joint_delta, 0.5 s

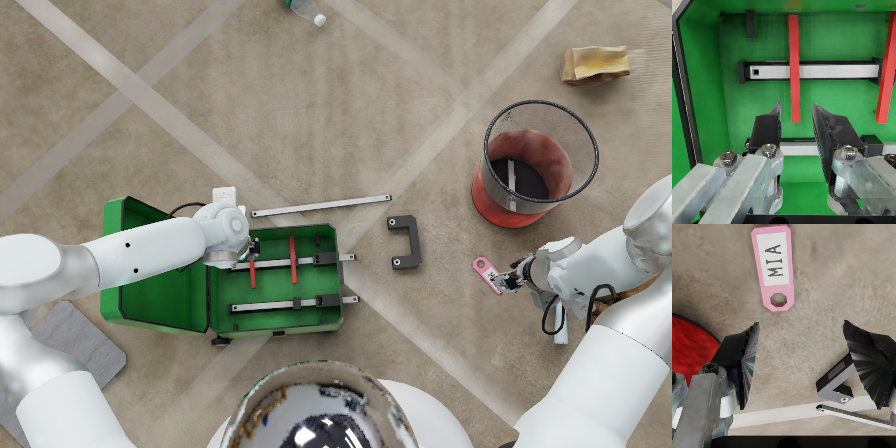R joints 41 48 -152 92 -70 -12 5, 363 -402 123, 23 16 -96, -48 88 3, 53. L joints -22 -59 96 -85 -145 19 -42, 455 154 135, 9 0 -100, -5 -100 0, 19. Camera 99 -10 1425, 30 -3 -95, -10 -99 0

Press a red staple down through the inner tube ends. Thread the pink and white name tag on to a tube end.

R501465510483424500500501 L504496493503484494493499
